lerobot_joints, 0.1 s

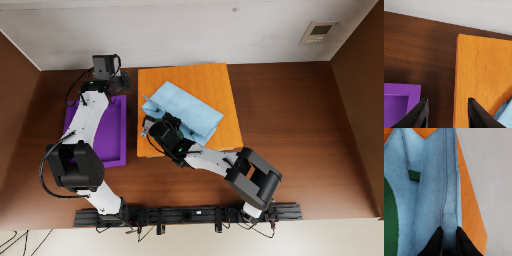R joints 55 101 59 13 40 -46, 364 68 177, 91 16 -39, 42 -33 85, 11. L joints -1 105 91 -32 -1 -12, 511 243 222, 69 0 -72, 13 -98 13, 35. Camera -33 -29 918, 42 0 -91, -3 -100 -1
{"right_j1.pos": 54.7, "right_j2.pos": 101.4, "right_j3.pos": 58.6, "right_j4.pos": 12.9, "right_j5.pos": 39.7, "right_j6.pos": -46.5, "right_grip.pos": 12, "left_j1.pos": -0.6, "left_j2.pos": 105.0, "left_j3.pos": 91.1, "left_j4.pos": -31.8, "left_j5.pos": -1.1, "left_j6.pos": -11.6, "left_grip.pos": 37}

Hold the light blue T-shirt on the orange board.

{"right_j1.pos": 54.8, "right_j2.pos": 101.9, "right_j3.pos": 58.0, "right_j4.pos": 13.1, "right_j5.pos": 40.2, "right_j6.pos": -45.6, "right_grip.pos": 0, "left_j1.pos": -0.6, "left_j2.pos": 105.0, "left_j3.pos": 91.1, "left_j4.pos": -31.8, "left_j5.pos": -1.1, "left_j6.pos": -11.6, "left_grip.pos": 38}
